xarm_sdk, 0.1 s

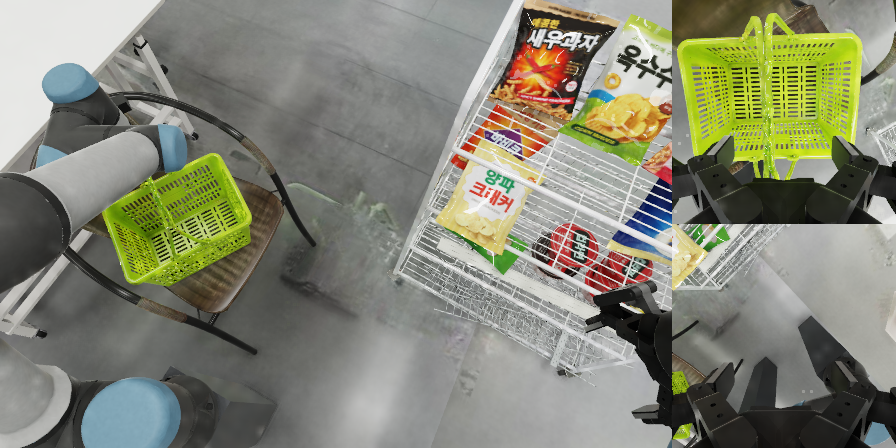R 329 -253 1160, -4 2 -100, -68 -73 2, 85. L 386 590 794, 2 -7 -100, 82 -57 6, 85. Camera 151 -5 1656, 34 18 -92, 47 -88 0
right.set_servo_cartesian([328.6, -253.0, 1160.2, 179.1, 2.4, -42.8])
right.set_gripper_position(850)
left.set_servo_cartesian([386.5, 589.5, 794.1, 176.8, 2.6, 55.2])
left.set_gripper_position(849)

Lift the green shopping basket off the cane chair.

right.set_servo_cartesian([328.5, -252.9, 1160.0, 179.1, 2.4, -42.8])
left.set_servo_cartesian([373.6, 596.6, 779.6, 177.1, 3.1, 57.9])
